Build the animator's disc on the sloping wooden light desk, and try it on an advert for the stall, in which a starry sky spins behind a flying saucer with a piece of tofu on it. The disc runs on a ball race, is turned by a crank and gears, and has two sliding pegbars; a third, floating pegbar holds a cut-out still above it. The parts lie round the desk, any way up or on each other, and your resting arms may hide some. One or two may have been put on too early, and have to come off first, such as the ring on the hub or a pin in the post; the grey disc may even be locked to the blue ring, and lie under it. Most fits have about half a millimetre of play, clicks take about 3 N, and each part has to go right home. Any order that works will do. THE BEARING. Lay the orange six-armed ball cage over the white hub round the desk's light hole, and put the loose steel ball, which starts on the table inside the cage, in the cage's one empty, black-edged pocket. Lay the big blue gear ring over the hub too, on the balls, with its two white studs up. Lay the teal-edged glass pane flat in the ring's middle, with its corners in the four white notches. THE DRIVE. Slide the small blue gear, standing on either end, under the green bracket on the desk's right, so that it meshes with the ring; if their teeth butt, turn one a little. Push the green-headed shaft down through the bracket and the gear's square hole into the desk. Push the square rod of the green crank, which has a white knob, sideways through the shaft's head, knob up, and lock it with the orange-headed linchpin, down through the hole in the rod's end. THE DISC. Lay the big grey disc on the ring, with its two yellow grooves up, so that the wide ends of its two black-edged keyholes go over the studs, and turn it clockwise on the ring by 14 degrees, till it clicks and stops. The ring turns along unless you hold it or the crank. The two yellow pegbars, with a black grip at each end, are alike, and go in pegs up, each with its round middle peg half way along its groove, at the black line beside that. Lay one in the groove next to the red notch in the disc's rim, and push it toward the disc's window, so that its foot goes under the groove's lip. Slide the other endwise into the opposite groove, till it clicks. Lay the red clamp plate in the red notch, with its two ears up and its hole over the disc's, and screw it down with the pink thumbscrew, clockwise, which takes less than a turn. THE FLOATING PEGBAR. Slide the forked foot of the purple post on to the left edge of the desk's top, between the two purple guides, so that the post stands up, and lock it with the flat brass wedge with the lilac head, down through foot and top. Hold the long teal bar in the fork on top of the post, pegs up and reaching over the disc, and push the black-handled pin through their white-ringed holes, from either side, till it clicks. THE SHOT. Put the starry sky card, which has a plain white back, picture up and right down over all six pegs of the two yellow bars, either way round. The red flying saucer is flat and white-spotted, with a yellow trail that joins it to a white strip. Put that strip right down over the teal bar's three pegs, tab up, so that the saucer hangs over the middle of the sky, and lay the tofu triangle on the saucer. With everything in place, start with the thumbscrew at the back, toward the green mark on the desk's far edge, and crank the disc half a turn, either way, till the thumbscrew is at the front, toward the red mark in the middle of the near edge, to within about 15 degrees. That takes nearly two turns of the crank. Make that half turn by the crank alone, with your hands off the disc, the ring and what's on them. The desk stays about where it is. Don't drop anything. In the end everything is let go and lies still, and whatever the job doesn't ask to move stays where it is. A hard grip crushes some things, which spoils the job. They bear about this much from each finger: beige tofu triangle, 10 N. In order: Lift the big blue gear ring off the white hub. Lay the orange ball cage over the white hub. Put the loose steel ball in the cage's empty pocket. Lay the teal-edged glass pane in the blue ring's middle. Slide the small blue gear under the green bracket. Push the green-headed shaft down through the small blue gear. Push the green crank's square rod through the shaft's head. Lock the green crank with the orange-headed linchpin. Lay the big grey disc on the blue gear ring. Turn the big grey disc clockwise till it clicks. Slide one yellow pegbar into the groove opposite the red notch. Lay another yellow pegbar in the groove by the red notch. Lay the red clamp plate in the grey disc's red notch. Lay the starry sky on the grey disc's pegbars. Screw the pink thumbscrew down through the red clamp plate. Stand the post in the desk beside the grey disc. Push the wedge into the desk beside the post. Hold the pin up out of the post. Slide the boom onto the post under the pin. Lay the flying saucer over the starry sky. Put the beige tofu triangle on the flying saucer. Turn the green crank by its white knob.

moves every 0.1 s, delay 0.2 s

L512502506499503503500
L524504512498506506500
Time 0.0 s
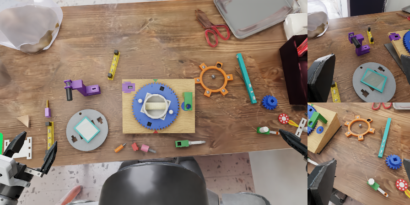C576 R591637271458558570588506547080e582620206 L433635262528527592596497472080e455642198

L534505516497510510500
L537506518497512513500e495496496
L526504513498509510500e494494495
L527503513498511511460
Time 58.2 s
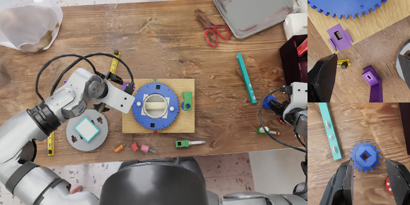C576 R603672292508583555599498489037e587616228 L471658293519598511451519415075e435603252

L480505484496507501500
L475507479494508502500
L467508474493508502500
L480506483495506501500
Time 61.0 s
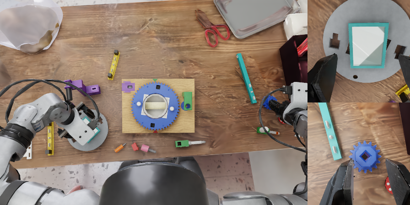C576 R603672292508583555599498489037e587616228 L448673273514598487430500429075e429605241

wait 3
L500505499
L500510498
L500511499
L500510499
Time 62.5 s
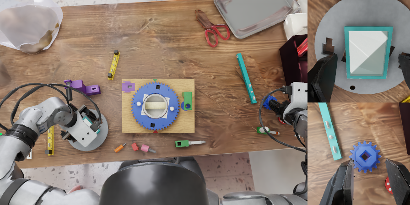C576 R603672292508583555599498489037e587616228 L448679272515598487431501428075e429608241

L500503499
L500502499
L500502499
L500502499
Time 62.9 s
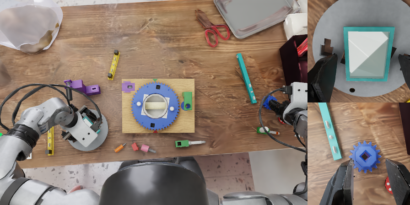C576 R603672292508583555599498489037e587616228 L448680272514598487431501428075e429609242

hold
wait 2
L500501500500501501460
L500501500500501501460
L501501500500500500460
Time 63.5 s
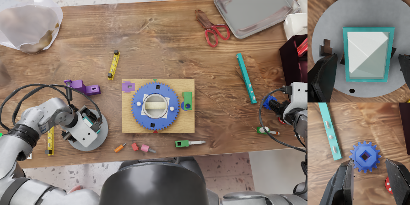C576 R603672292508583555599498489037e587616228 L447680272513598487430500428060e429609242

L502500501500500499460
L502500501500500499460
L502500501500500499460
L502501501
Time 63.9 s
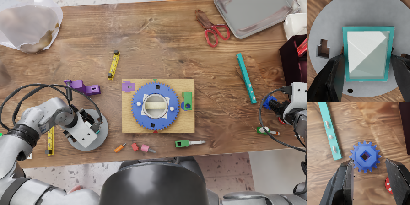C576 R603672292508583555599498489037e587616228 L447680271513598486430499429055e429609242

L502501501
L502500501
L502500501
L502500501
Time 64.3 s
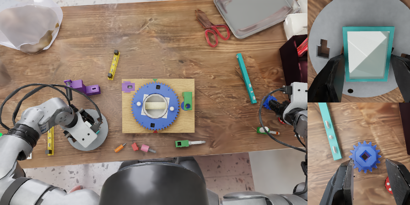C576 R603672292508583555599498489037e587616228 L447680271513598486430499429055e429608242

L502500501
L502500501
L502500501
L504488501501499499490
L507475502501498499490
L525463505503493498490
L542458510505488497490
L548465509505486496490
L544473508505487496490
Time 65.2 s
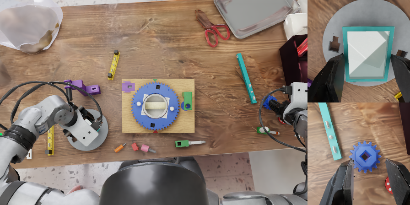C576 R603672292508583555599498489037e587616228 L453671273513599491435502424056e429605241

L540478507505487497490
L528484505503492498490
L527486506503491498490
L531486508504490498490
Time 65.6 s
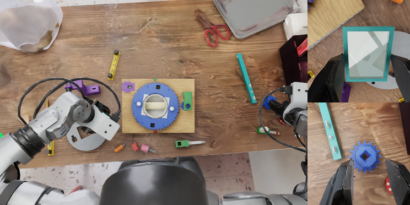C576 R603672292508583555599498489037e587616228 L467663276517598498447508416055e430604243

L539483509505488498490e514514523
L526487506504491499490e510512516
L525487509505490499490
L528487513507489499490
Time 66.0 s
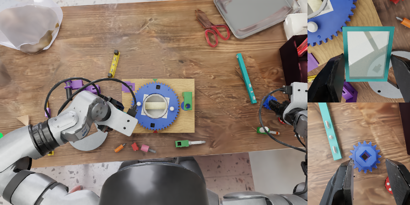C576 R603672292508583555599498489037e587616228 L479660277520598502456511411055e434607250

L538486512507488498490
L522490510505490499490
L522494510505490499490
L526495512506489499490
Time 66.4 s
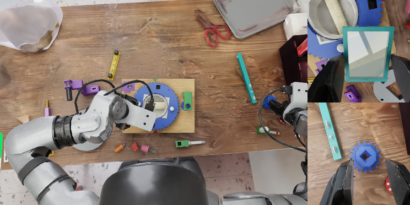C576 R603672292508583555599498489037e587616228 L490657280520598509467516407055e442611259

L532494513507489499490
L515495512505491500490
L511499512505493500490
L512502512505494499490
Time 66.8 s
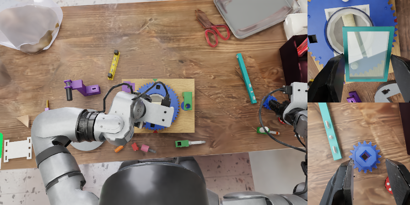C576 R603672292508583555599498489037e587616228 L499657282519597515477519405055e452613265

L515502511505495498490
L512501510504495499490
L508499508503497499490
L504500507503499499490
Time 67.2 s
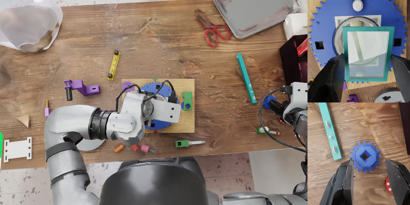C576 R603672292508583555599498489037e587616228 L503659285518597519483522404055e457615267

L502501507503500499490
L503502506
L503501506
L504501505503500498490
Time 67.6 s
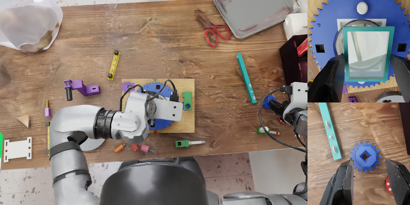C576 R603672292508583555599498489037e587616228 L503661286517597520485522404055e458616267

L504501505503500498490
L504501505
L504498505
L504497504
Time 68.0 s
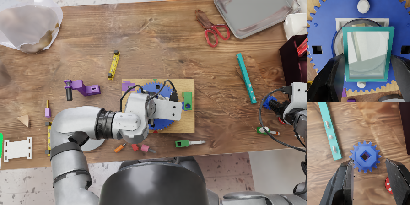C576 R603672292508583555599498489037e587616228 L503663286518596520486523404055e458618266

L504495503
L504495503
L504495503
L504495503
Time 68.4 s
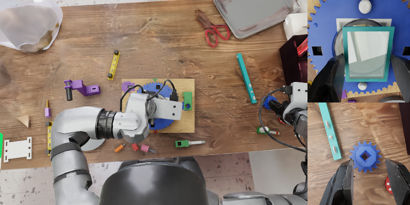C576 R603672292508583555599498489037e587616228 L504663287518596520486523404055e458618266

L503496503
L502496502
L502497501
hold
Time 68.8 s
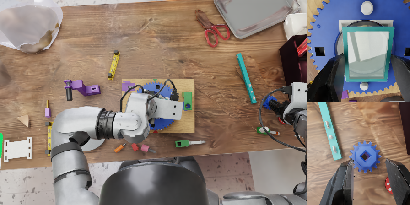C576 R603672292508583555599498489037e587616228 L504663287518596522485525404055e458618266

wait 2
L500502500
L500504501
L500506501
L499505501
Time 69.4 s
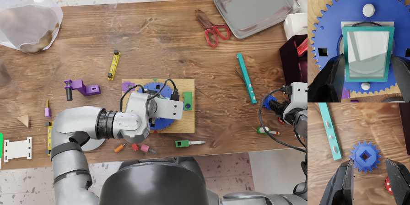C576 R603672292508583555599498489037e587616228 L505662287519596522485525404055e459618266

L499505501
L499506501
L499506501
L499504500
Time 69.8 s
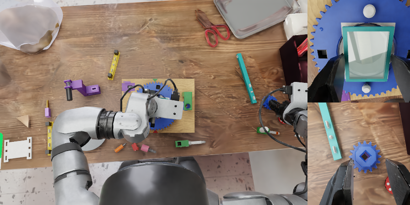C576 R603672292508583555599498489037e587616228 L505663288519596522485525404055e459619266

L499503500
L499503499
L499503499
L499503499
L498502500
hold
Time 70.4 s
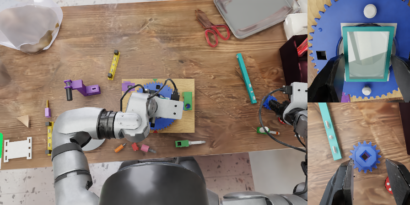C576 R603672292508583555599498489037e587616228 L505664288519596522485525404055e459619266

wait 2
L499502500
L500503501
L500504501
L500504502
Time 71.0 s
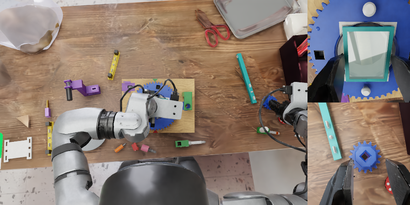C576 R603672292508583555599498489037e587616228 L504665288519596522485525404055e458620265

L500504501499500501490
L500503501
hold
hold
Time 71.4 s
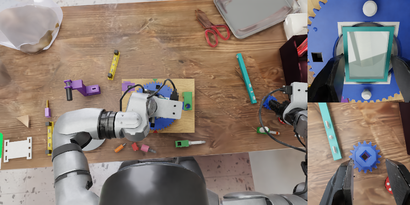C576 R603672292508583555599498489037e587616228 L505666288518596521485524404055e458620265

L500500500
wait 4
L500500500500500500514
L499500500500500500513
L500500500500500500510
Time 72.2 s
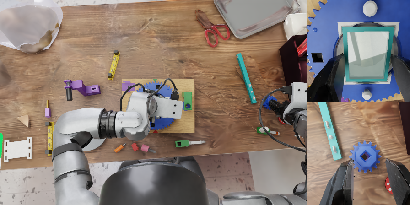C576 R603672292508583555599498489037e587616228 L505666289518596521485524404057e459620265

hold
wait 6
R499505502
R499509503
R499512503500499499500
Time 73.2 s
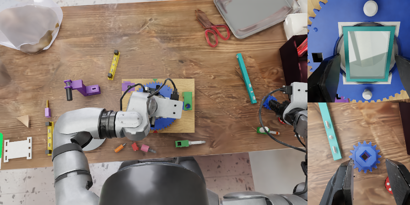C576 R603672292508583556599498489037e587617228 L505666288518596521485524404066e459620265

R500512501
R499508501
R500508501
R499508501
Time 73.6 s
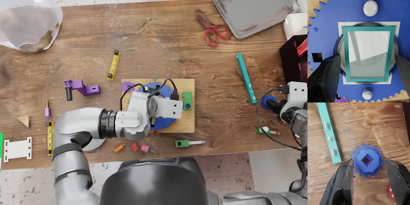C576 R603675293508582556599497490037e586619230 L505666288518596521485524404066e459620265

R500509501
R499509501
R499507500
R499505499
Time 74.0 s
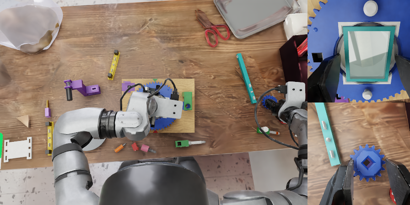C576 R603677294508582556599497490037e585620231 L505666288518596521485524404066e459620265

R499503499
R499503499
R498503500
R499503500499499500462
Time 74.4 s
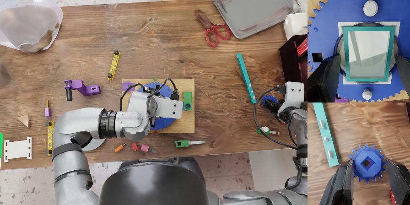C576 R603678294508582556599497490037e585620231 L505666288518596521485524404066e459620265

R499501500499499500462
R500501499499500500471
R500501499499500500471
R500501499500500500471
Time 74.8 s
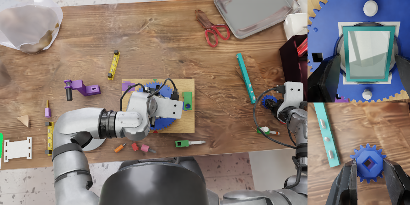C576 R603678294508583556599497490030e585620231 L505666288518596521485524404066e459620266

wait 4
R498489498 L498488497
R496478498 L497476493
R483472496502500501490 L493473491496498496500
R471470498506499501490 L491478491492495492500
R465473497507498502490 L490482494491494490500
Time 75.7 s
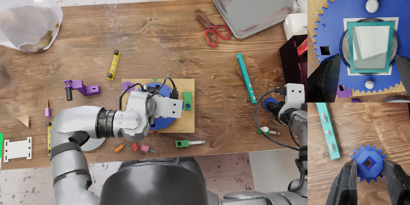C576 R602674291509584554599496490030e586618228 L503660288519596522486525404067e457617266

R462475499509498502490 L492487495491494489500
R460479497508498501490 L492490496491494489500
R460482495508498501490 L492492497492494489500
R460483494508498501490 L492492499493493488500
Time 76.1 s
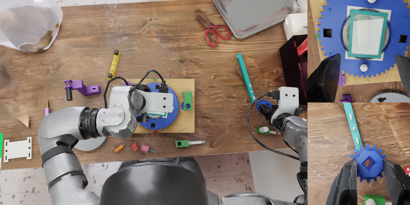C576 R590669287507581558600497492030e586619220 L498656287528595515499516401067e451617263

R460486492507498501490 L491493499493493488500
R460488493507498501490 L491492500493493489500
R460490492506498501490 L491493501493493489500
R458492491506498501490 L490494501493492488500
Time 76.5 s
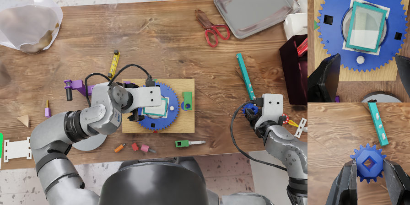C576 R577665284506577564600497493030e583623214 L494655287538592511510508401067e445620258

R457494489505498501490e485518491 L490494501494492489500
R456496489505498501490 L490493501495492489500
R456497489504497501490 L489494501495491489500
R457497490505497500490 L489495501495491489500
